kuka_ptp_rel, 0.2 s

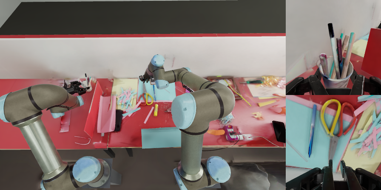R joints 105 -62 97 -142 -81 2, 625 27 109, 23 24 -94, -28 94 17, 21. L joints 115 -42 106 -191 -150 -129, 623 500 58, 62 -67 -40, -73 -68 0, 67. Camera -86 38 1041, 53 1 -85, 0 -100 -1

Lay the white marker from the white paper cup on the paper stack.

R: PTP_REL {A1 5.70, A2 7.57, A3 -8.80, A4 -9.78, A5 1.96, A6 2.25}
R: GRIP(20.5)
L: GRIP(27.1)
